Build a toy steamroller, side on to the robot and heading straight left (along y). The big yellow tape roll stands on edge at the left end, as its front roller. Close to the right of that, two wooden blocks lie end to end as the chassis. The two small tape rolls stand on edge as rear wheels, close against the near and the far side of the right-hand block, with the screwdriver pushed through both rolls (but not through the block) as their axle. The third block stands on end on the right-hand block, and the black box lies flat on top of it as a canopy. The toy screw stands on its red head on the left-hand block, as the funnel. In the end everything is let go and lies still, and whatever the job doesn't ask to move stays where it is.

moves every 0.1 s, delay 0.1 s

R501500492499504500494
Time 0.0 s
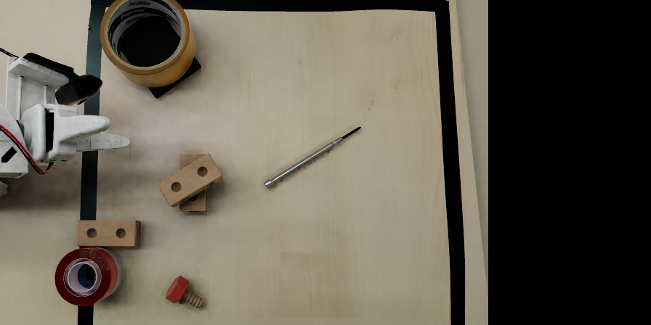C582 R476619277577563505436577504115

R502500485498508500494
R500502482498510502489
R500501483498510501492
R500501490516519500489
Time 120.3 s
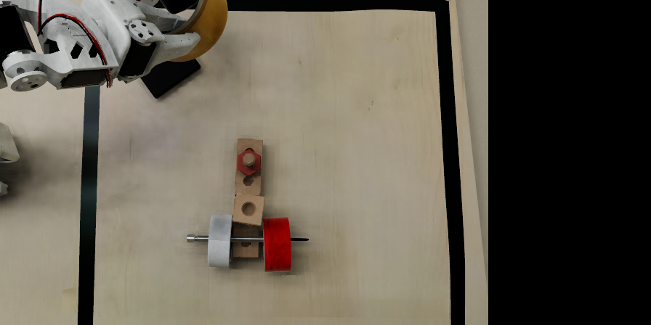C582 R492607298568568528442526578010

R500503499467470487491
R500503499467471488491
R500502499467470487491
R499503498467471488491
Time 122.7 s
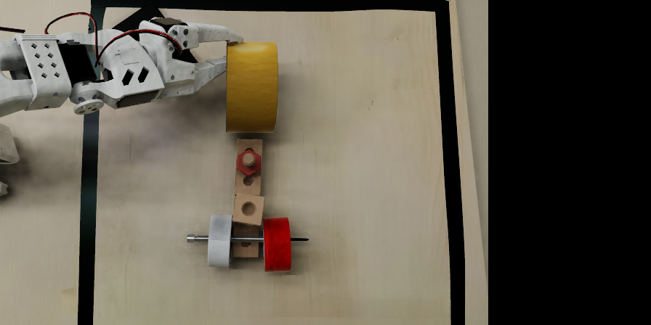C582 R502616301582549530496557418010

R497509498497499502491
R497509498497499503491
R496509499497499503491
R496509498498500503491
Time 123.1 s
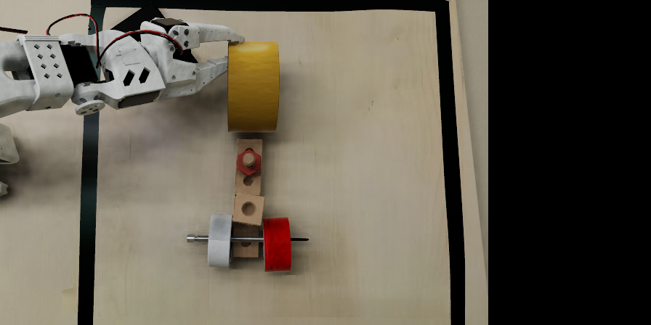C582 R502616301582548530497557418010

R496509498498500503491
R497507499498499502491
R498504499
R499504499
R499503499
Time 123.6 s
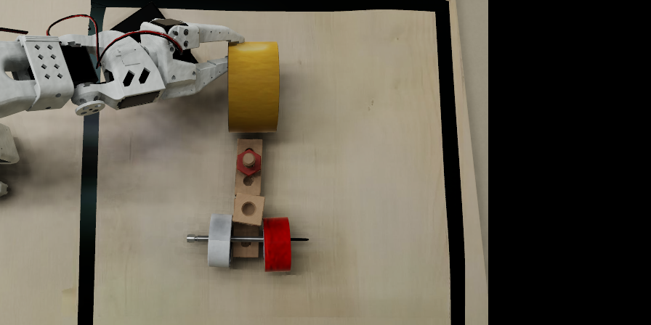C582 R502616301582548530498557418010

R499502500
R499503500
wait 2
R500501499500500501514
R499501499500500501514
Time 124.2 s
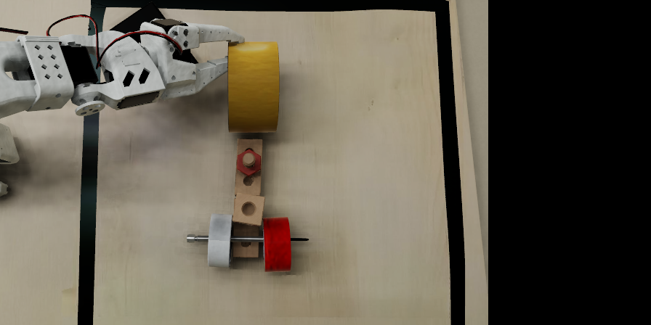C582 R502616301582548531498557418010

R499502497500501501511
R501501496
R500501497
hold
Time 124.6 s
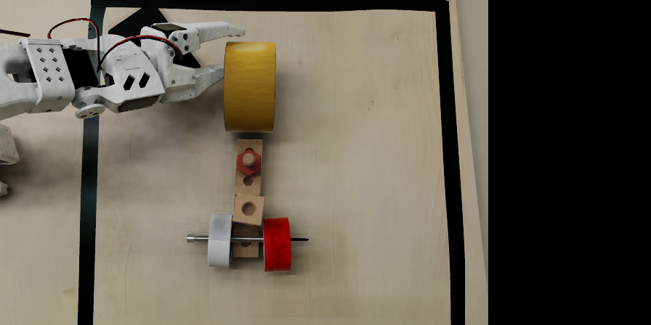C582 R502618300582549529496556417022

hold
R501498500
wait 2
R491498503500498499500
R481496505501496499500
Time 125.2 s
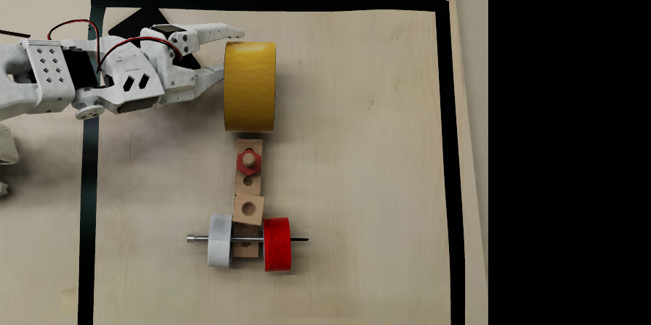C582 R501618300582550529495556417022

R477501504501497506500
R478506503502499512500
R484505504503502516509
R490501505504504516509
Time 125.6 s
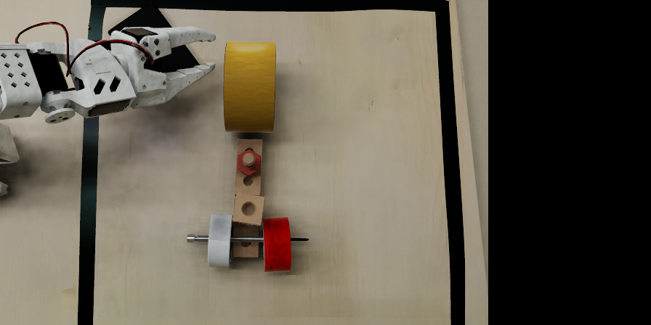C582 R494620300576558530490556418023

R491500505503504516514
R491500506502504516510
R490502505501505516514
R490502505501506516510
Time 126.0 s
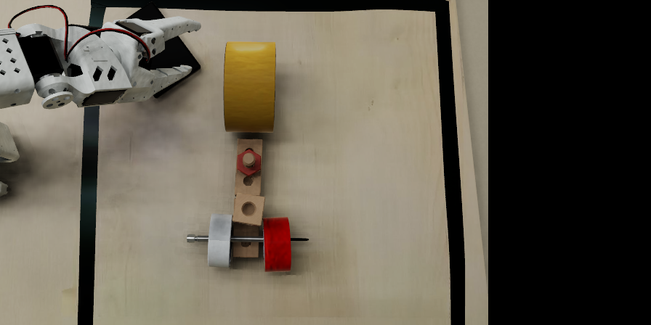C582 R489622300560575526469552420039

R490503504500507516514
R490503504499506517509
R490503505498506516514
R490502505498507515510
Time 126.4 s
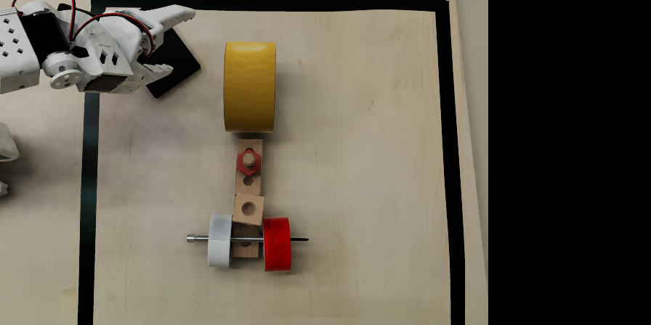C582 R484624300542588520449541424055

R490502504497508516514
R489503504495507516509
R489504504495507515510
R490503504494508514506
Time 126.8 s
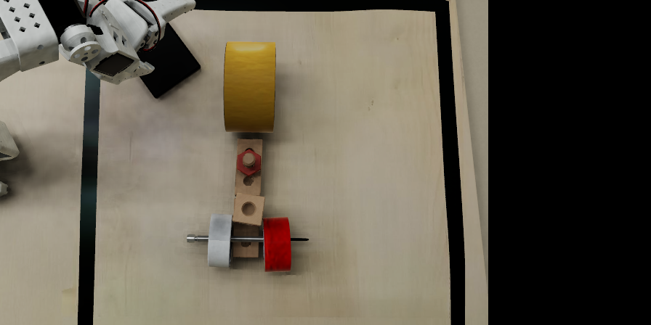C582 R480626301522597510433523430071

R490502504494507513500
R492501504495506510500
R493501504495505508500
R494502504495504507500
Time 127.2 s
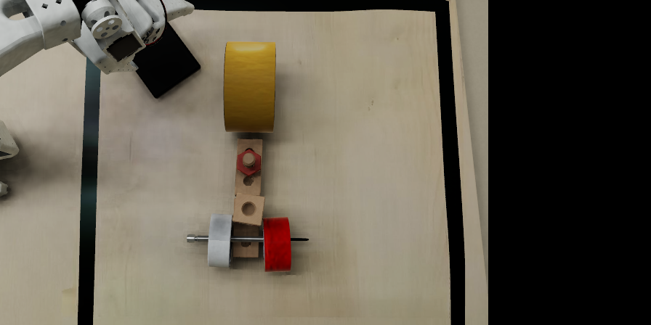C582 R476628301504600501423503436075

R494502503495504507500
R493503503494504507500
R495502503495503505500
R498500503
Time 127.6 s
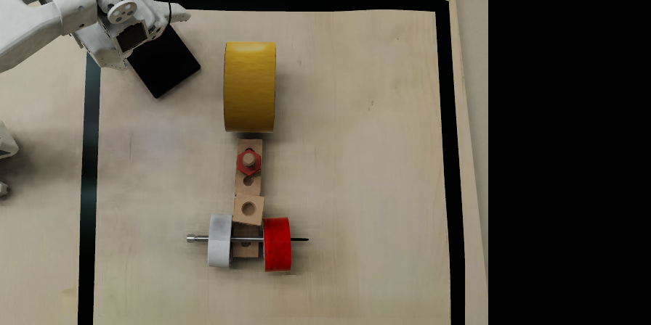C582 R473629301493600493420490441075

R500498503
R499499503
R499499503
R500499502
